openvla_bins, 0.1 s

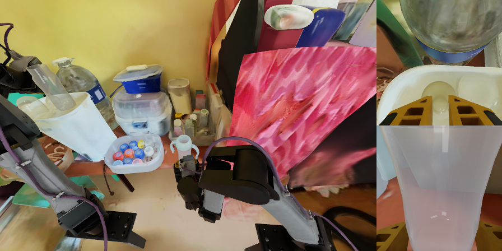R -13 163 606, -17 -58 79, 98 -15 10, 54. L -553 -134 516, -1 16 99, 100 -8 2, 10. Camera 558, -3 -73 -68

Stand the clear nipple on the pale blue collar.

128 128 128 128 128 128 125 128 124 123 127 127 128 13
